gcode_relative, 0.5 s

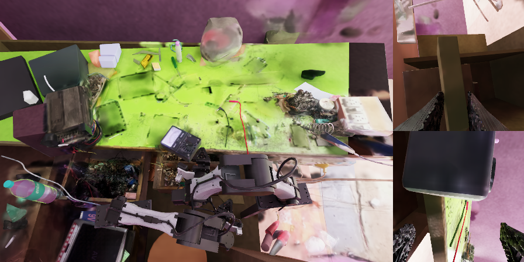R 186 -15 30, 96 -16 -24, 24 -2 97, 93. L 15 -121 -158, 74 -60 -31, -24 20 -95, 28. Camera -111 24 839, 46 -3 -89, -10 -99 -2

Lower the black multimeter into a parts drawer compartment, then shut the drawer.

T1 G91 G1 X9.1 Y29.8 Z0.5 A0.3 B-1.2 C-1.2 S93.9
T2 G91 G1 X0.0 Y0.0 Z0.0 A0.0 B0.0 C0.0 S0.0
